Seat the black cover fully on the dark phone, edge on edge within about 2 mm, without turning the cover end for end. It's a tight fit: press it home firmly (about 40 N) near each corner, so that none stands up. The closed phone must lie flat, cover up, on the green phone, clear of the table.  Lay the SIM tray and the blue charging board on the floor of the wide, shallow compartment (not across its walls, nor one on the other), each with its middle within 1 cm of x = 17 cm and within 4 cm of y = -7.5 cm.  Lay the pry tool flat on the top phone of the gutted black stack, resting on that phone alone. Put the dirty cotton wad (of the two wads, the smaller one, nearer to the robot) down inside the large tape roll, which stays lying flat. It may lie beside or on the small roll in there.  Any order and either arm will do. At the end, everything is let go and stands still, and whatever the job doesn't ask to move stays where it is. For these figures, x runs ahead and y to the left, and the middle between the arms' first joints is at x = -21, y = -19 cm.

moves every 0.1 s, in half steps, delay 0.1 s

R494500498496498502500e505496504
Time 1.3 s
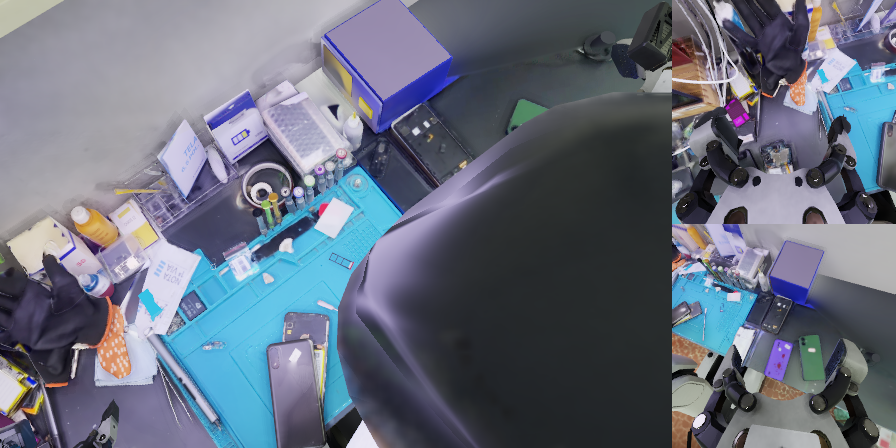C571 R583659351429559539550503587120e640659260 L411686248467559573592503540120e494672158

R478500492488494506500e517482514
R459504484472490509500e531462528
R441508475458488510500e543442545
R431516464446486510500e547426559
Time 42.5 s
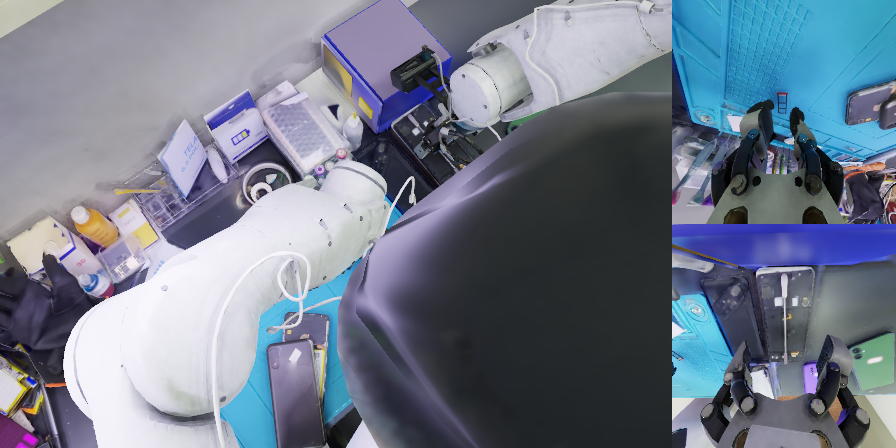C571 R545711359488598517581500558095e595585334 L503717307500600500458500409019e468599262

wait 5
L497514500500504500500
L496526502500508500500
L498524499
L501516498
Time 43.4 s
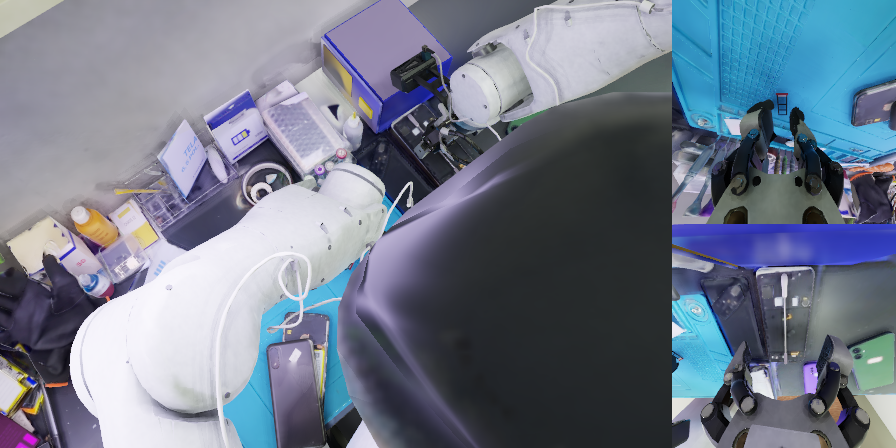C571 R545711359488598517581500558095e595585334 L502720308499600501455500411019e468601262

L503512500
L503510500e488520498
L503508500e487520497
L503504500
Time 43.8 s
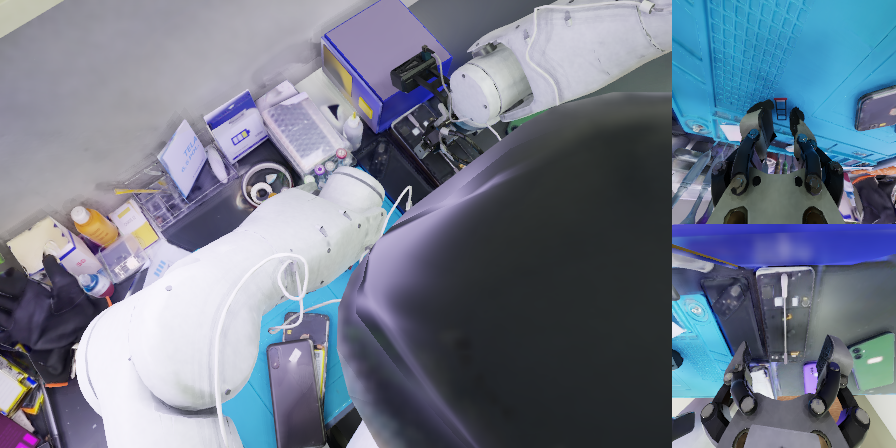C571 R545711359488598517581500558095e595585334 L502723308499600500454500411019e468605262

L503502500
L504502498
L504504498500498500480
L503502500500498500480
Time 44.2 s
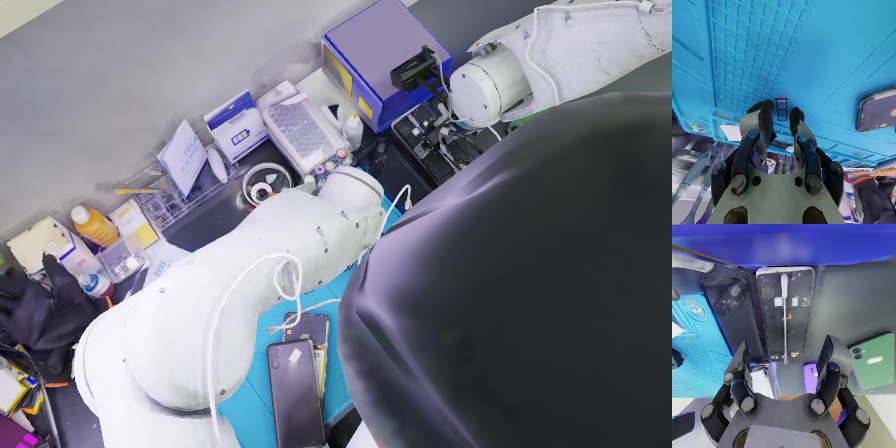C571 R545711359488598517581500558095e595585334 L502723308499600500455500411015e467605262

L501502498498500499489
L503502497498500499489
L503502497500500500489
L501484498
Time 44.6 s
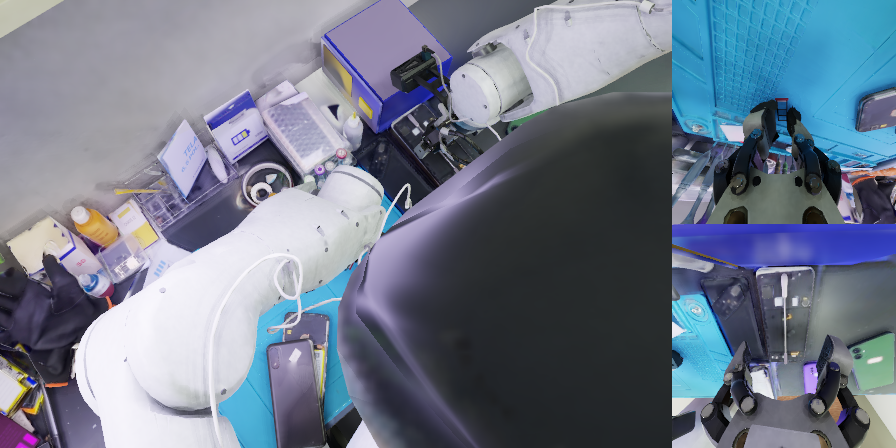C571 R545711359488598517581500558095e595585334 L502723308499600500455500411011e467606262

L501466498
L500472503
L500488503
hold
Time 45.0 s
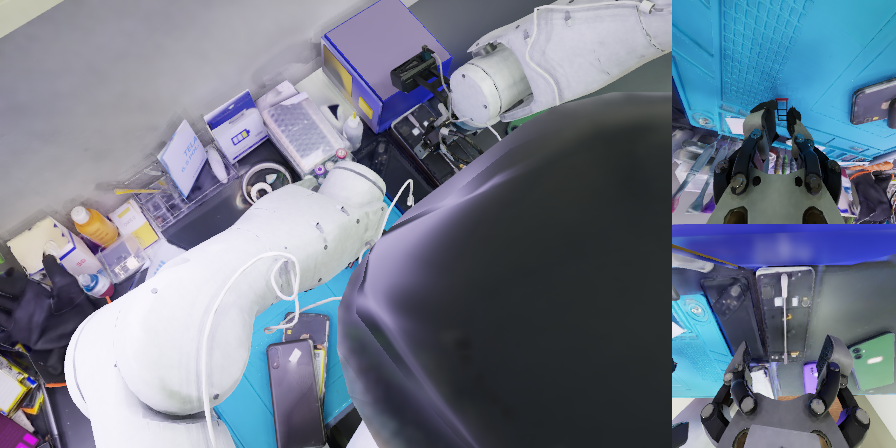C571 R545711359488598517581500558095e595585334 L502719308499600500455500411011e466602262

hold
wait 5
L478494492500484500490
L459490484500468500490
L445488481500462500490
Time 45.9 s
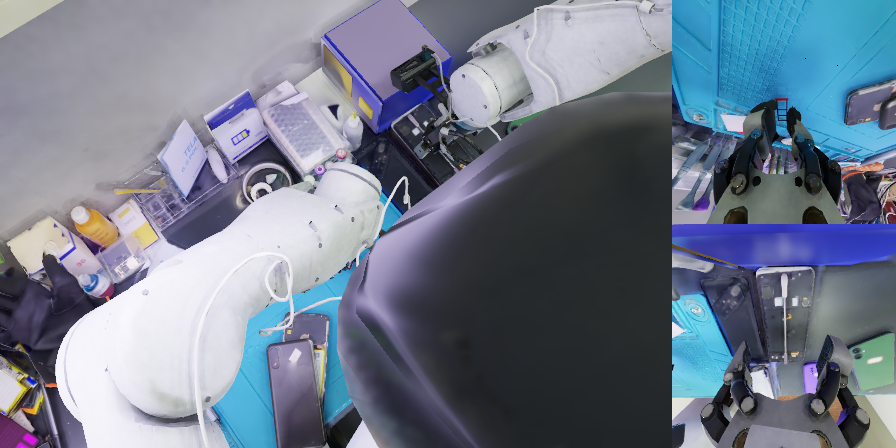C571 R545711359488598517581500558095e595585334 L500718307500600500463500407011e464601261

L447490480500462500490
L445492479502462501490
L446494477500462500490
L445498476499462502490
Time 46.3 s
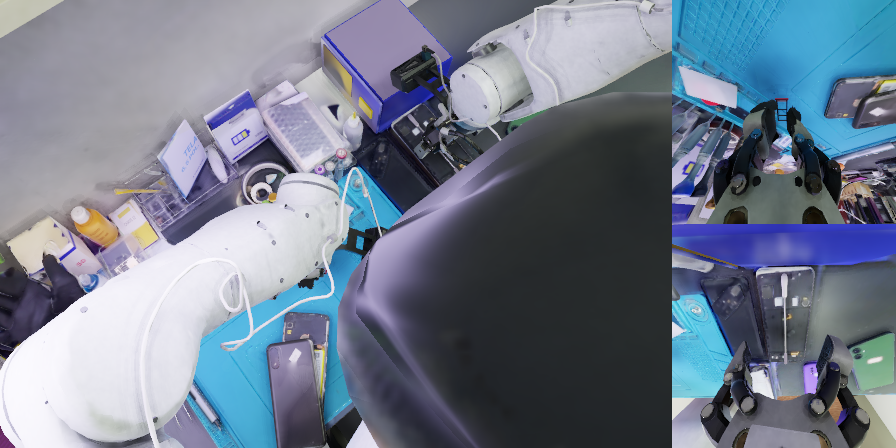C571 R545711359488598517581500558095e595585334 L489716303500600500491500400011e457597257

L445498479499462502490
L446500477500464500490
L444500480502462501490
L444502477499462502490
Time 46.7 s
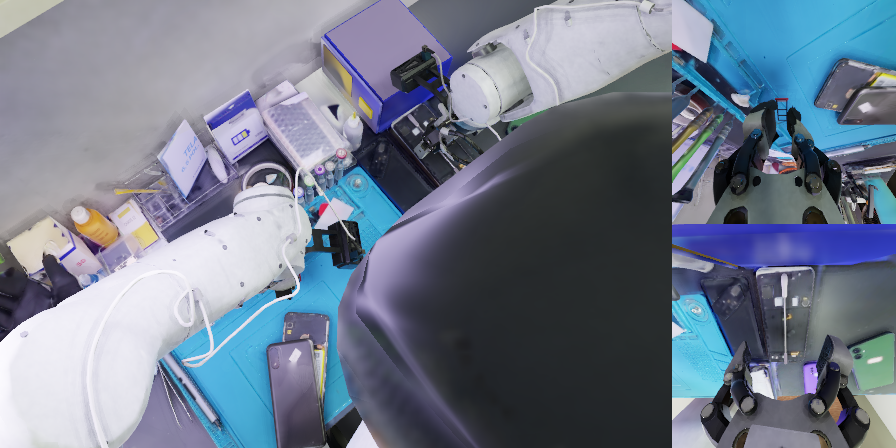C571 R545711359488598517581500558095e595585334 L479716298500600500519500402011e449595252

L446504477500462500490
L446506477500462500490
L451506478499464502490
L467506486500478500490
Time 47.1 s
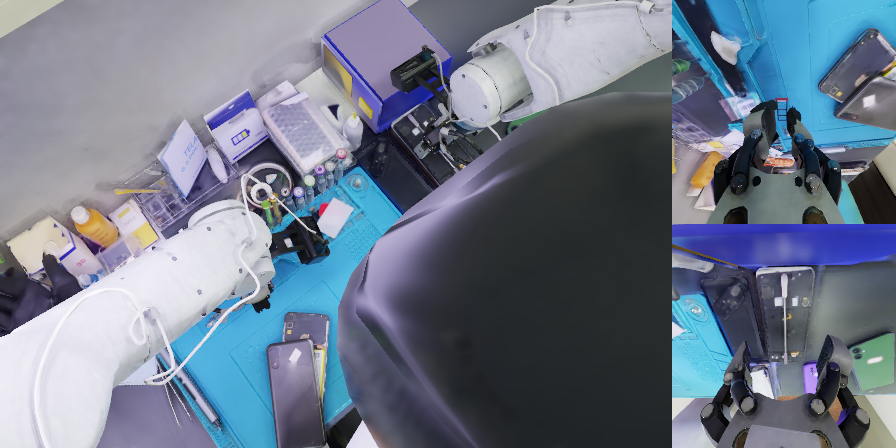C571 R545711359488598517581500558095e595585334 L468716294500600500545500411011e443594247

L473508489500482500490
L476510488500480500490
L474510487500482500490
L480508489500486500490
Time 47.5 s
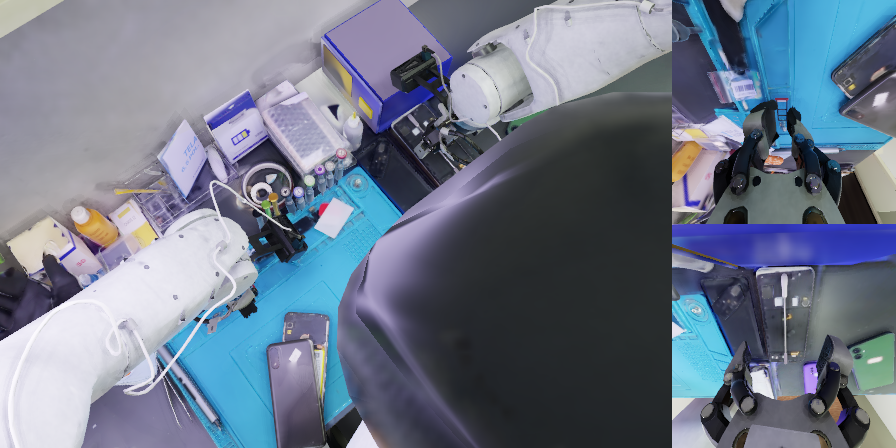C571 R545711359488598517581500558095e595585334 L463717292500600500557500418011e440595244

L488506493500490500490
L495510496
L497514497
L498514499
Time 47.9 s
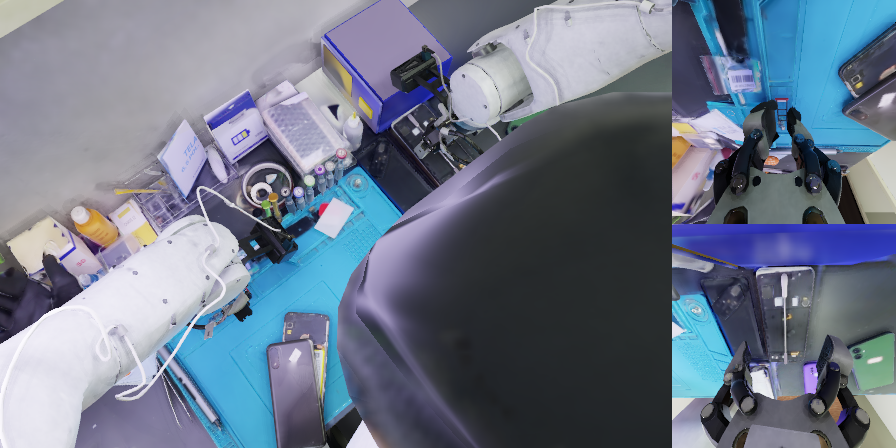C571 R545711359488598517581500558095e595585334 L460718291500600500563500422011e439596243

L500514500
L500514500
L499512502e508504509
L500508503500500500514e508500509
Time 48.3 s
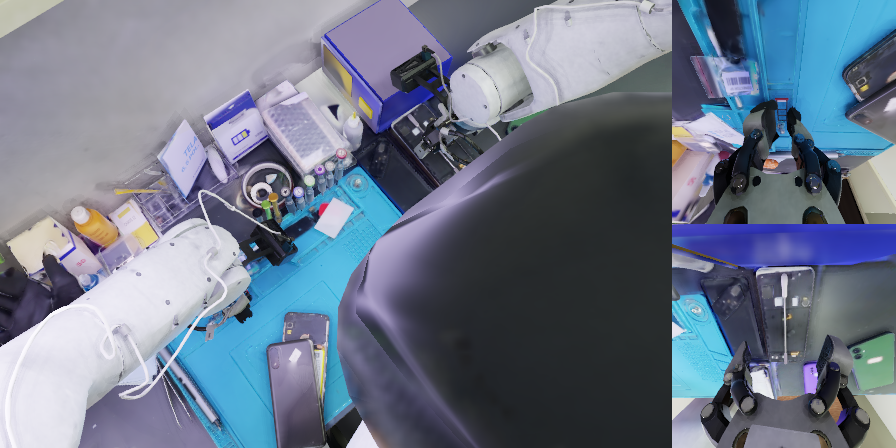C571 R545711359488598517581500558095e595585334 L460721290500600500563500422011e439597244

L499504502499500502506
hold
hold
hold
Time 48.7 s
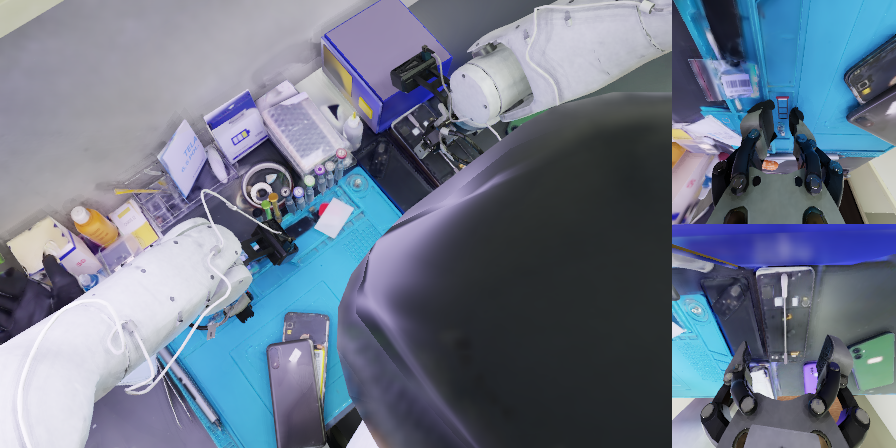C571 R545711359488598517581500558095e595585334 L460722291500600500563500422018e440597245

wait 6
L500486500
L500474500
L510470490501486498540
L522474479501472498540
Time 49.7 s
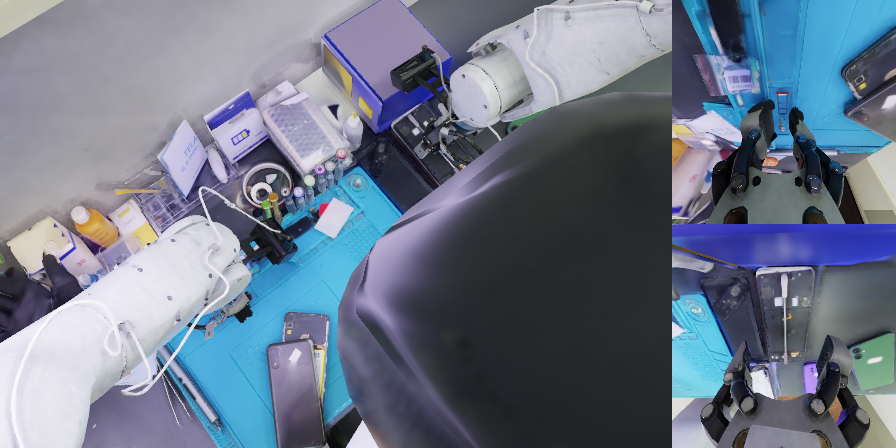C571 R545711359488598517581500558095e595585334 L460719290499600499565500424023e440595244

L527478470500466500540
L530480470500466500540
L531482468500468500535
L531484468501468498521
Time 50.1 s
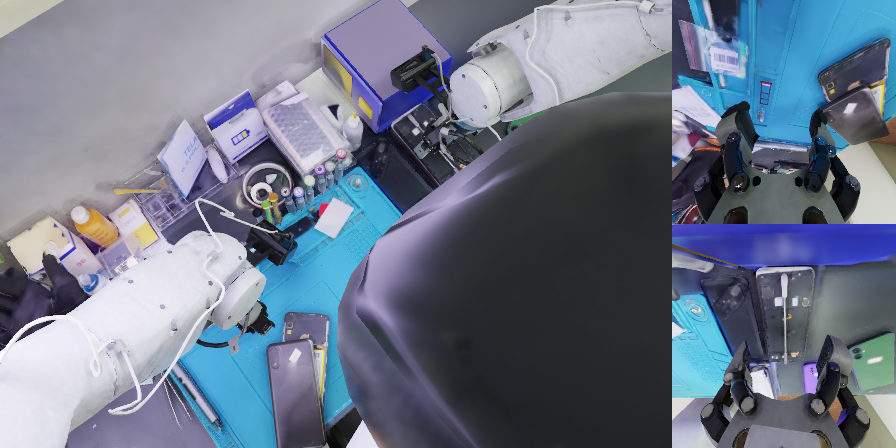C571 R545711359488598517581500558095e595585334 L465715284500600499582500442081e437592241

L531488468501466498507
L531490468500466500500
L532490470501468498500e494496492
L535492469501468498500
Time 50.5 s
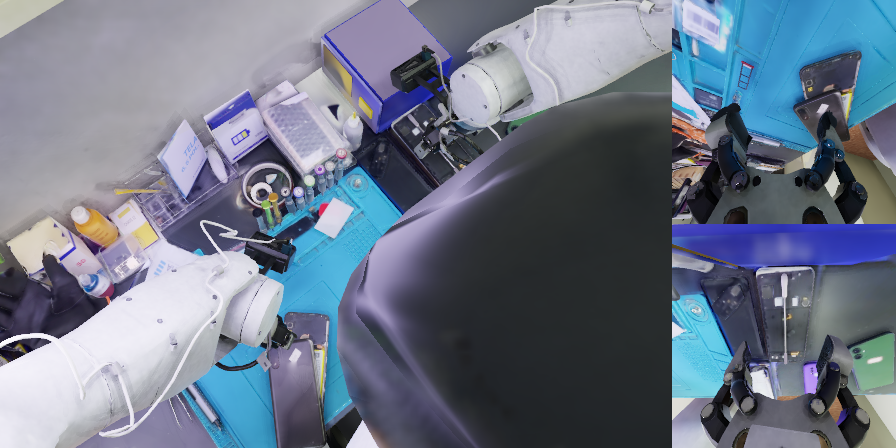C571 R545711359488598517581500558095e595585334 L470713278499600499593500462094e435592238

L531494468502468501500
L534498468501468498500
L522500479501482498500
L518500484501484498500
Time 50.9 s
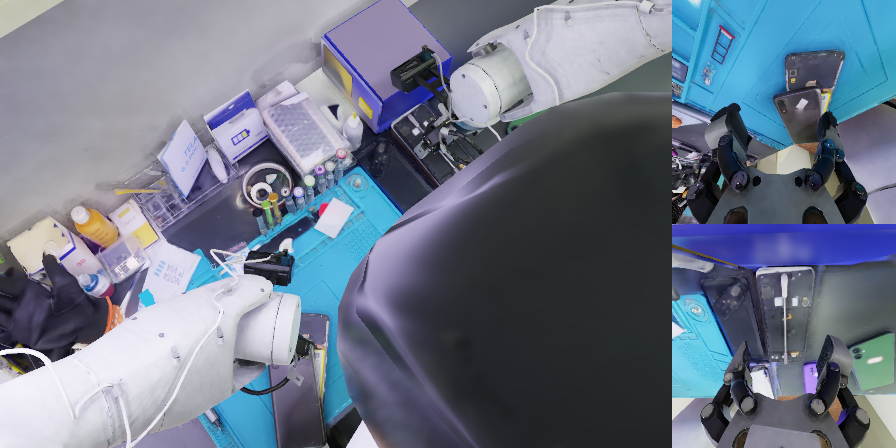C571 R545711359488598517581500558095e595585334 L476712272499600499599500486094e433593236

L520500482500478500500
L522502479500480500500
L516500490501490498500
L512502492501490498500
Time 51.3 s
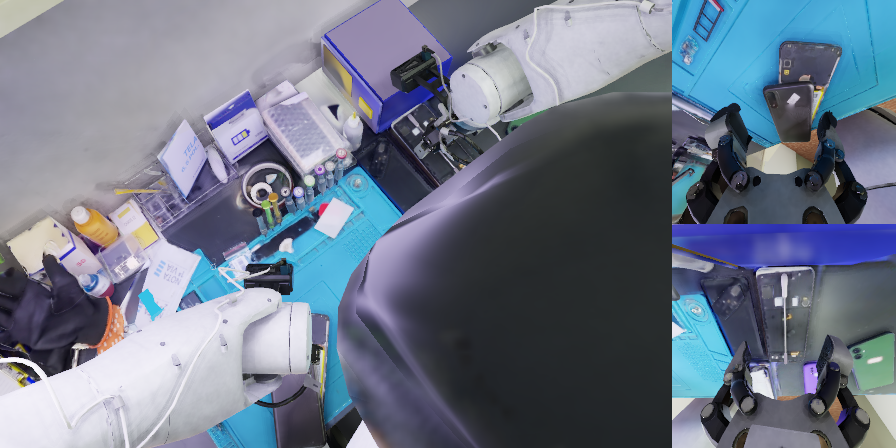C571 R545711359488598517581500558095e595585334 L480713268499600499600501500094e432596235

L508504494501488498500e503498503
L510504490501490498500e505494507
L505502494502492501500
L508502491500492500500
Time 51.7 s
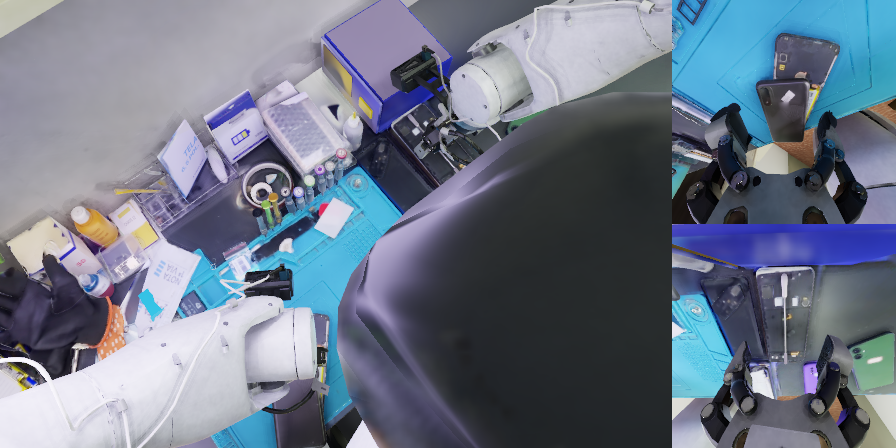C571 R545711359488598517581500558095e595585334 L482713266500600500600500508094e432597235

L509502492500492500500
L508502494500492500500e508494509
L505500497e510488510
hold
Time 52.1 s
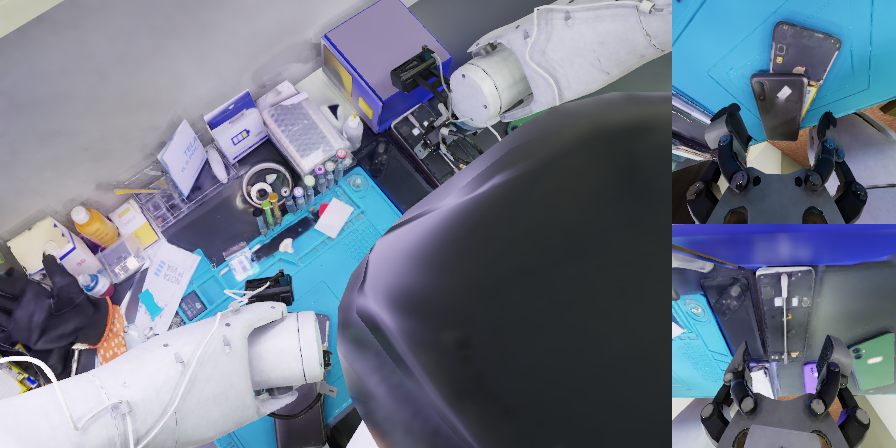C571 R545711359488598517581500558095e595585334 L484714264501600499599499514094e432598235

hold
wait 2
L503512474505500497500
L503524448506502492500
L503522443502500491500
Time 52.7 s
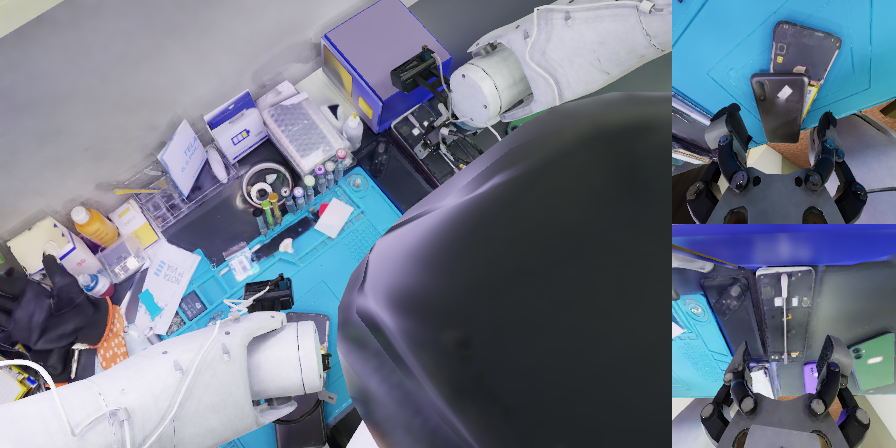C571 R545711359488598517581500558095e595585334 L484714264501600502599499514094e431598235

L500520474e503496503
L499522494e515494523
L494518501
L497512500
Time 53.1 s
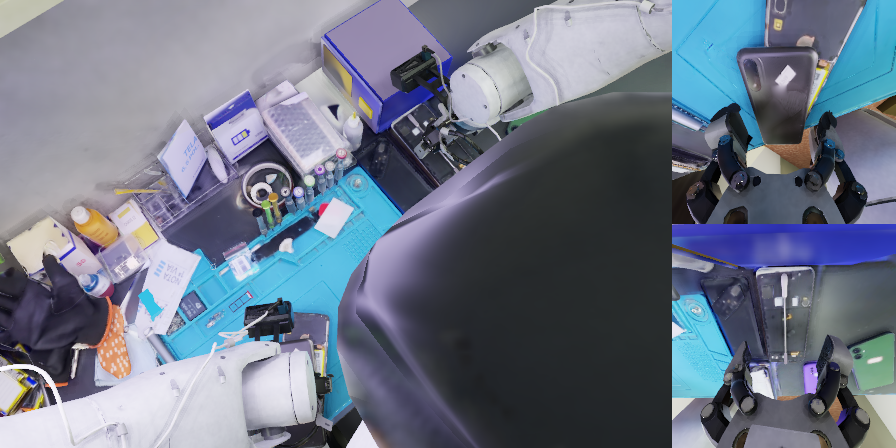C571 R545711359488598517581500558095e595585334 L484719257505600503599495513094e430599233

L500508500
L499506502e511492514
L499504502500500500460e510490513
L495500503500502503460
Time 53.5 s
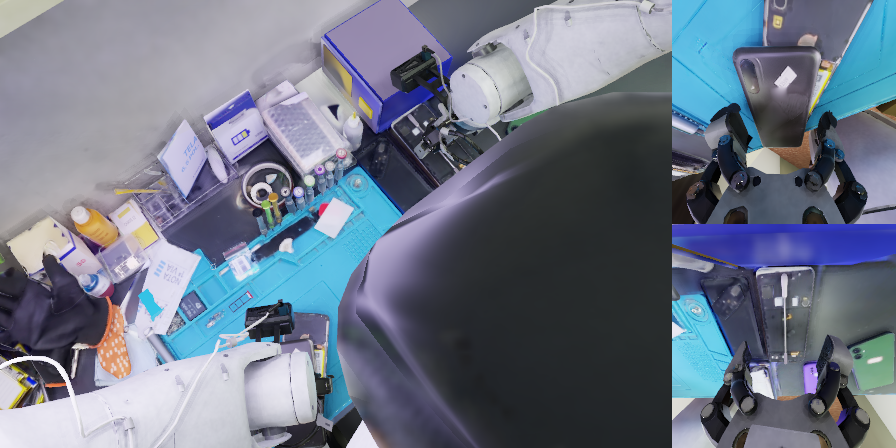C571 R545711359488598517581500558095e595585334 L484721256505600503599494514089e431599235

L497500503502500501472
L499500502500500500480
L499500502500500500480
L500500500500500500480
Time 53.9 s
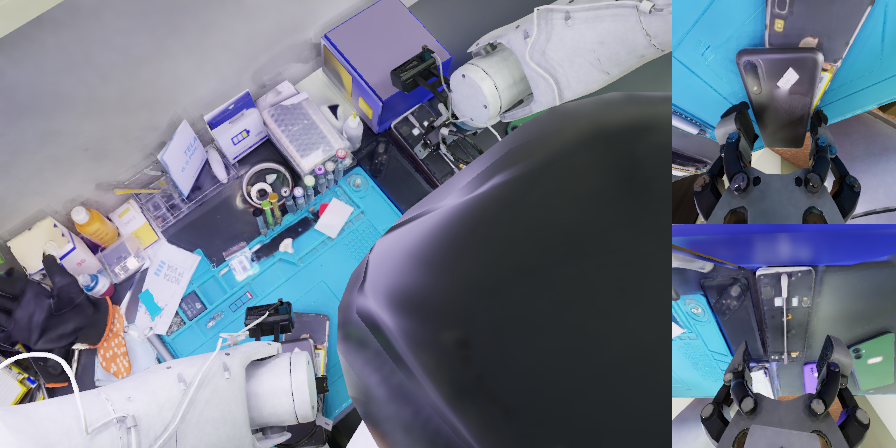C571 R545711359488598517581500558095e595585334 L484721257505600503599495513075e432598236

L500490500
L500482500
L504484511499510502490
L509492518496516505490
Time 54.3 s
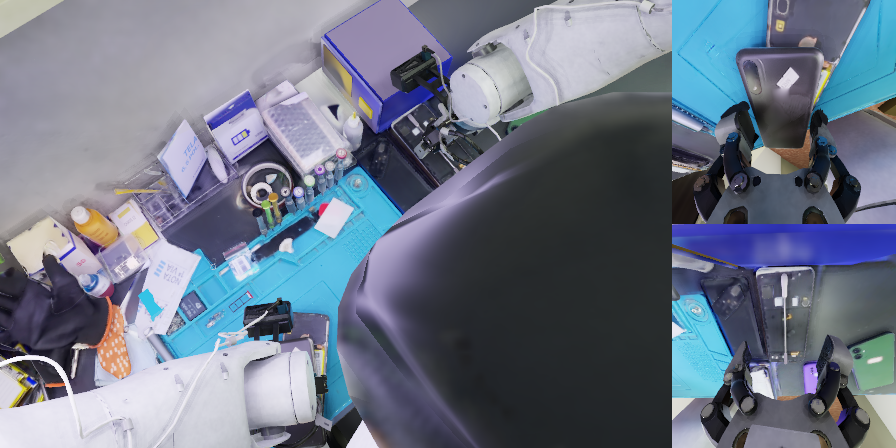C571 R545711359488598517581500558095e595585334 L484719257504600502599495512075e432597236

L509496523499518504490e538476539
L506498515500510503490e528480526
L500498510499508504490
L502498510499510502490
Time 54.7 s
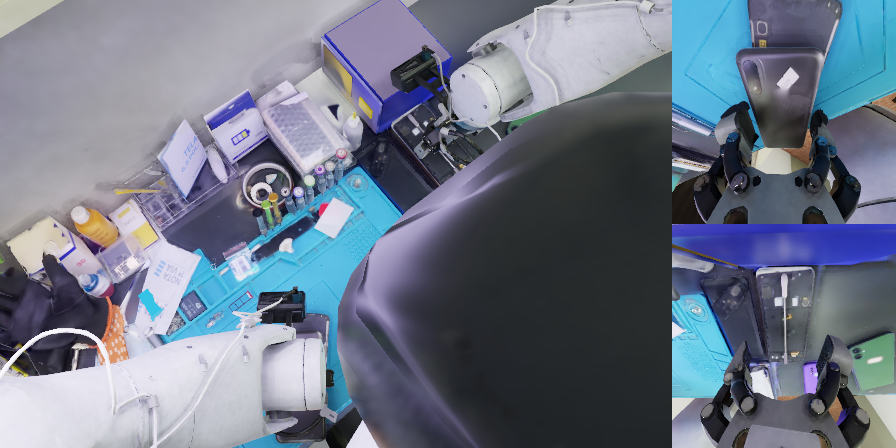C571 R545711359488598517581500558095e595585334 L486718260502600501600498503075e438593241

L506498512499510502490
L504498511500508503490
L506498512500510503490
L505498509499510502490
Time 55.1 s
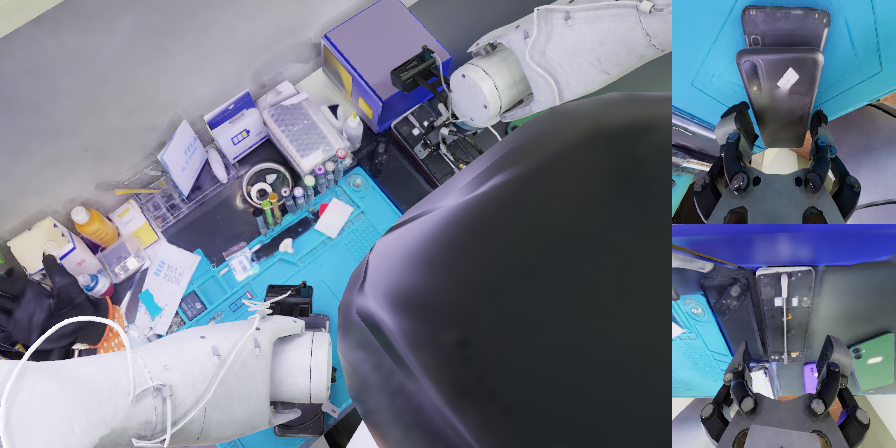C571 R545711359488598517581500558095e595585334 L486718262501600500600499497075e440592243

L504498508
hold
hold
hold
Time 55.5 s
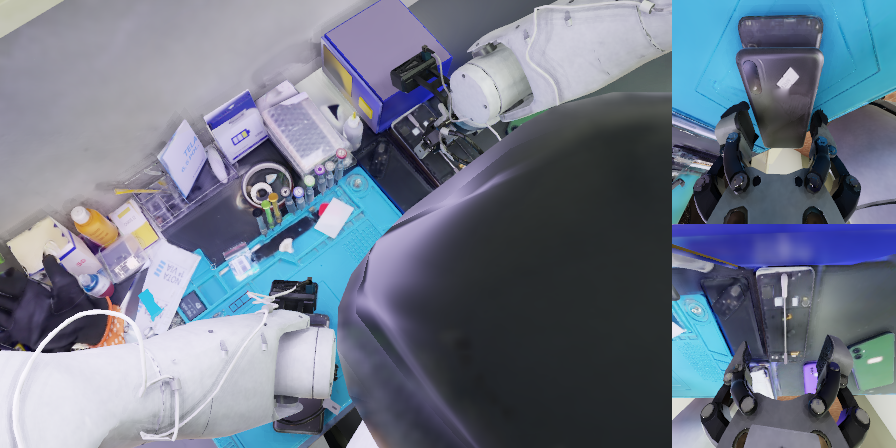C571 R545711359488598517581500558095e595585334 L487718263500600500600500493075e442591245

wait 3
L501502514
L503506528503500500490
L502506523
L502508510
L502510510
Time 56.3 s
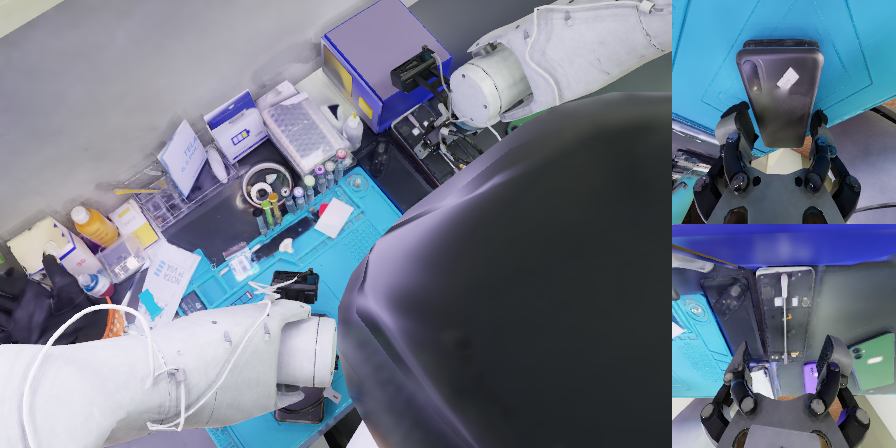C571 R545711359488598517581500558095e595585334 L487719267500600501600500493075e443592246

L501510506
L500510500
L500508497
L500508500
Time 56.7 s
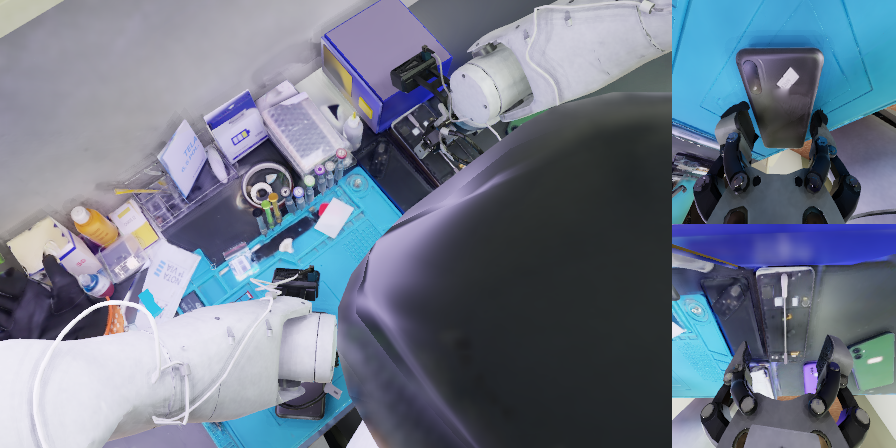C571 R545711359488598517581500558095e595585334 L487720268500600501600500492075e444593247

L500504500
hold
L500502500500500500514
L500502500500500500513
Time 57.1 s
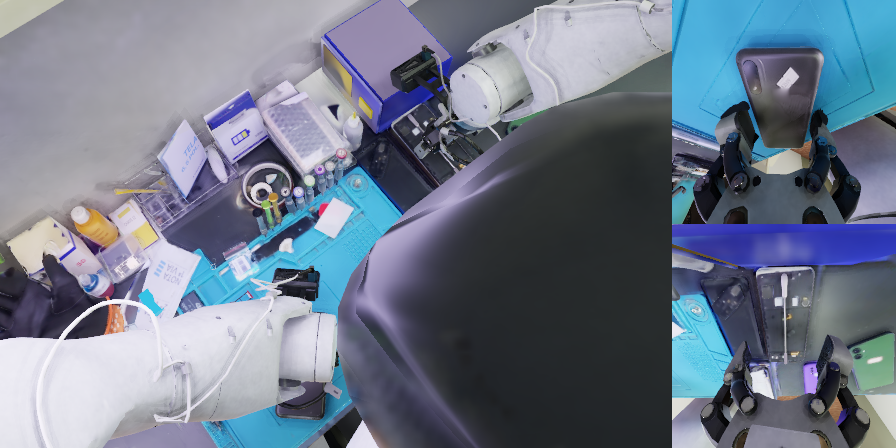C571 R545711359488598517581500558095e595585334 L487721268500600501600500493076e444594247

L500502497500500500510
L498500499
L501500498
hold
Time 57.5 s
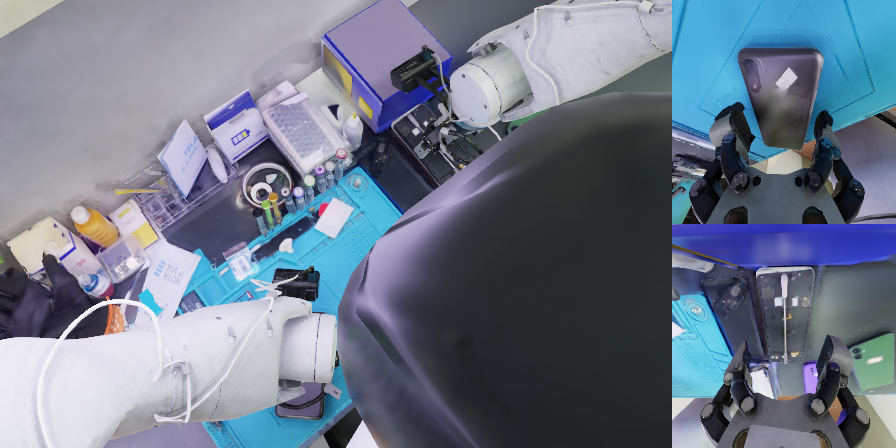C571 R545711359488598517581500558095e595585334 L487721268500600501600500492086e444594247

hold
L500484500
L500470500
L499476502
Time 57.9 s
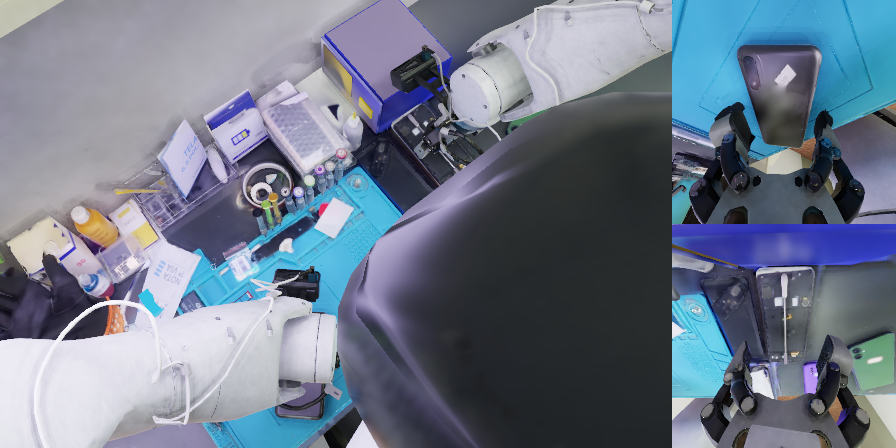C571 R545711359488598517581500558095e595585334 L487719268500600501600500492086e444593247

L499490502
hold
hold
hold
L497498500499500502460
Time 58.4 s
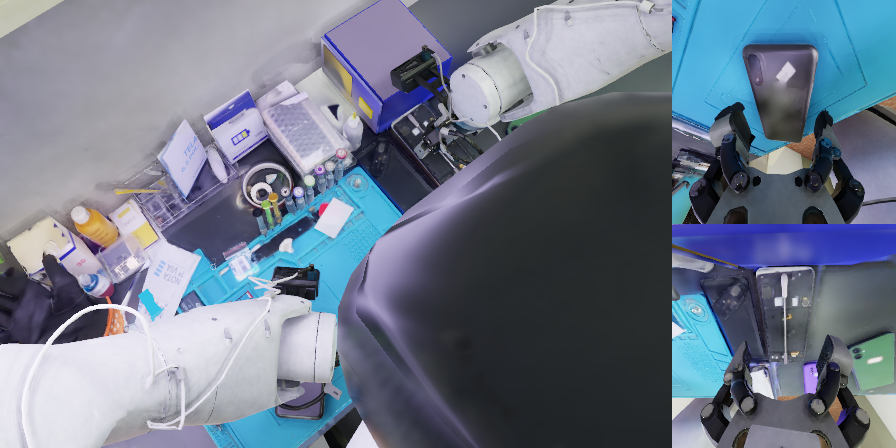C571 R545711359488598517581500558095e595585334 L487717268500600501600500492086e444591246

L494496501499500502460
L492496501498500499460
L492496501498498499460
L486504501499498502460
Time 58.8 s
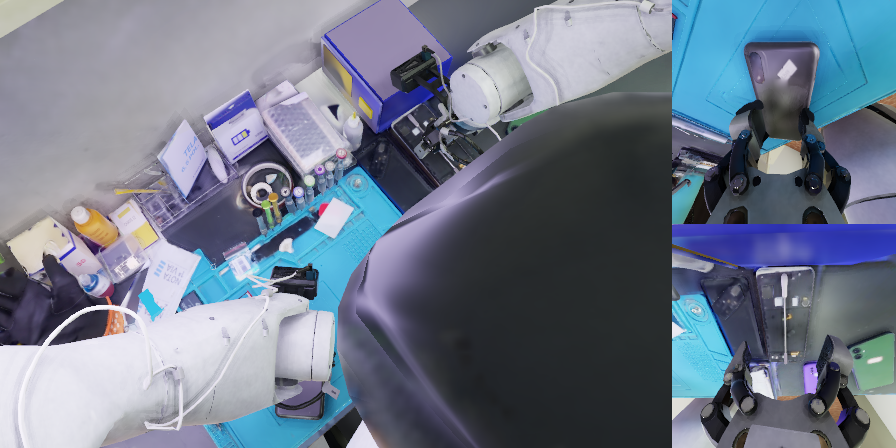C571 R545711359488598517581500558095e595585334 L487717268501600500600499492037e443590246

L487508500499500502470
L490508500500500500488
L496510499
L497512500
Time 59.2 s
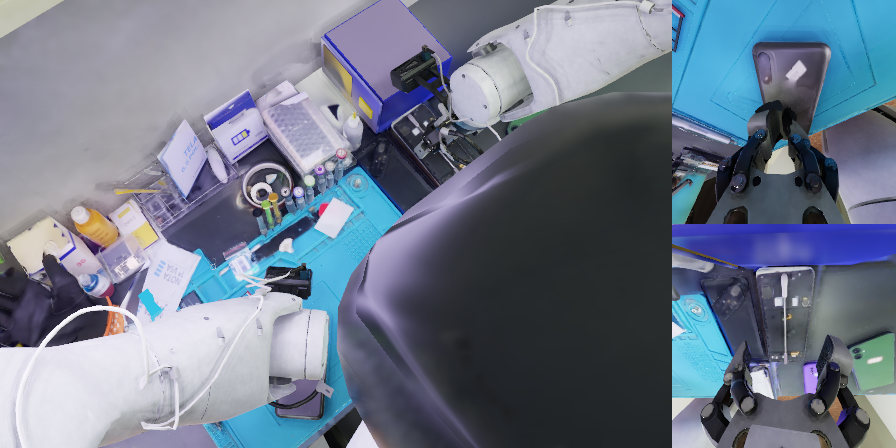C571 R545711359488598517581500558095e595585334 L485718268500600500600500493000e443590245

L499510502
L500508500
L500506500
L498506499
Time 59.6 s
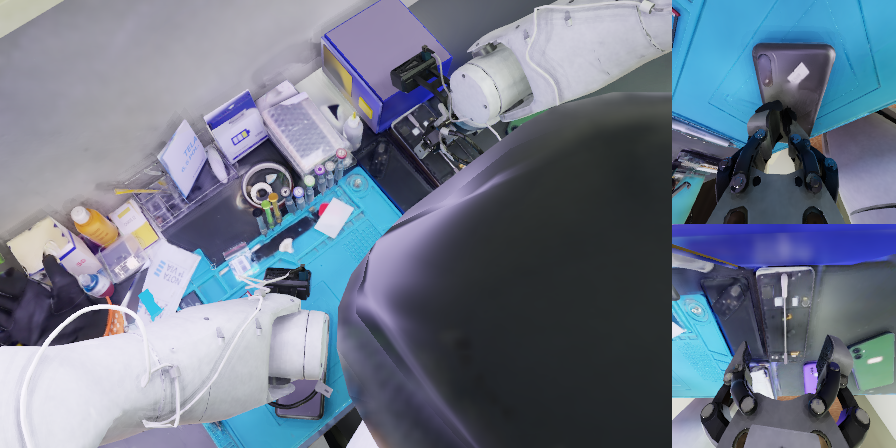C571 R545711359488598517581500558095e595585334 L484719268500600500600500493000e443591246

L500508500
L500506500
hold
hold
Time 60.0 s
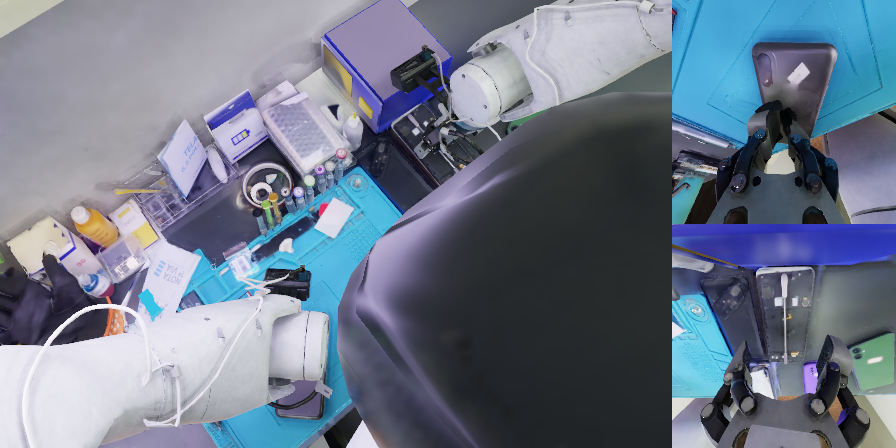C571 R545711359488598517581500558095e595585334 L484720267500600500600500493000e443592246

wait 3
L498506499
L498508499
L500510497
L500512497
L500512497
L500510497
L500510497
L498510496
L498510496
L500510497
L498510496
L498510496
L498510496
L498510496
L498510496
L498510496
L498508496
L498498499
L499488502
L515484523
L531486541
L527492537
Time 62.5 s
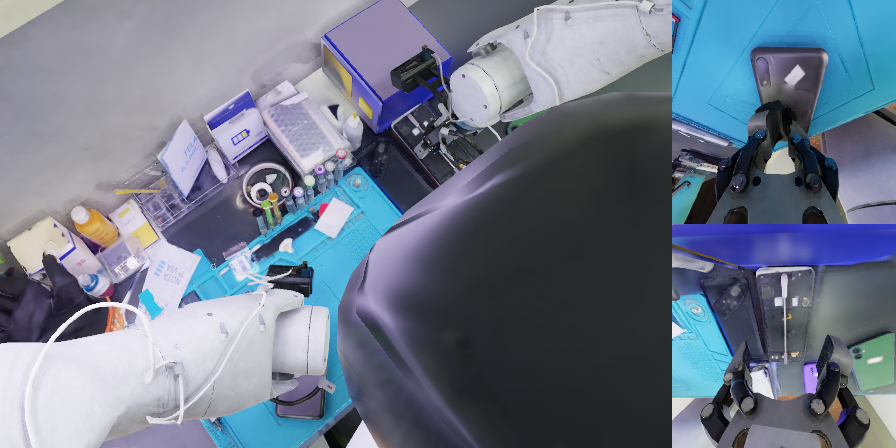C571 R545711359488598517581500558095e595585334 L486718270500600499600500493000e444591247

L521500528
L520506526
L520506526
L515504520
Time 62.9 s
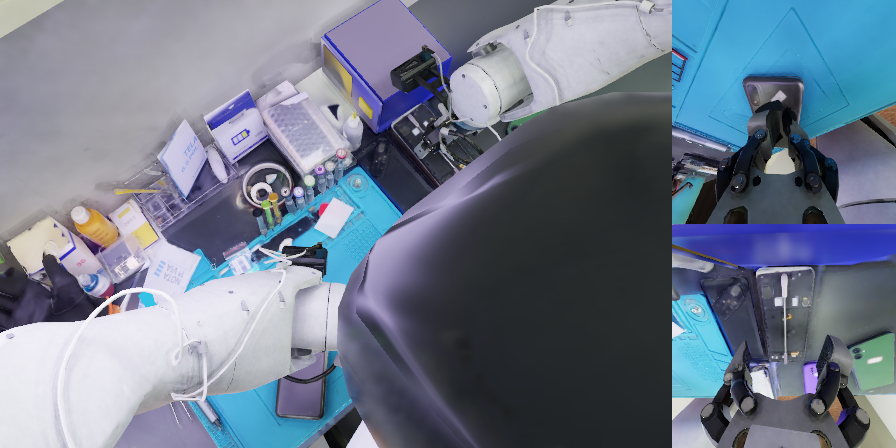C571 R545711359488598517581500558095e595585334 L491718276500600500600500493000e448593250

L513502516
L510502513
L505506507
L502510501
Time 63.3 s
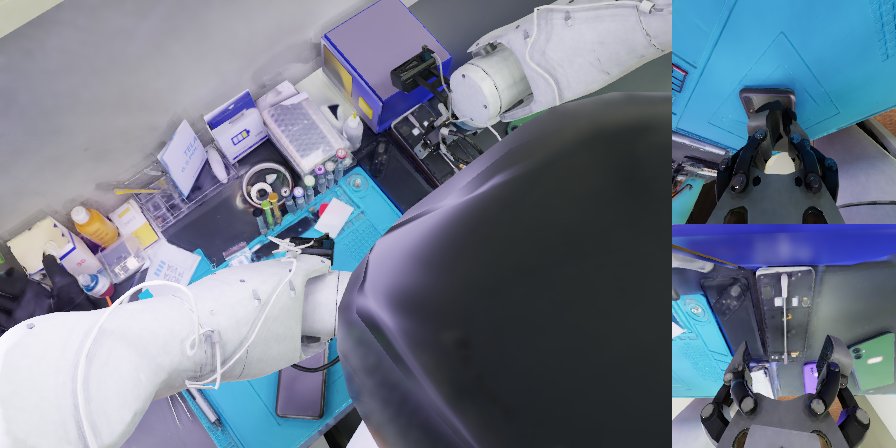C571 R545711359488598517581500558095e595585334 L493718279500600500600500493000e450594252

L501512498
L498512499
L498512499
L498514496
